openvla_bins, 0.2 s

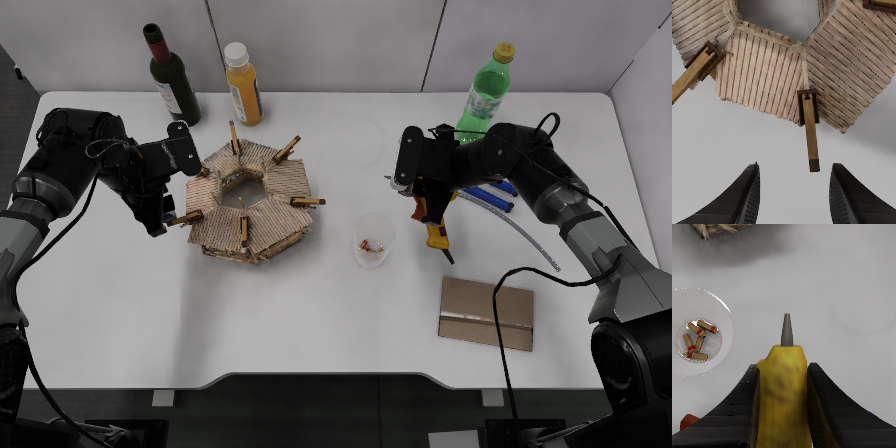R 112 -64 779, -45 10 89, 20 -96 21, 23. L -258 -31 760, 5 29 96, 37 88 -29, 38. Camera 859, 0 -42 -91

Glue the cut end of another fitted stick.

128 128 128 128 128 128 0 128 131 128 126 127 118 98
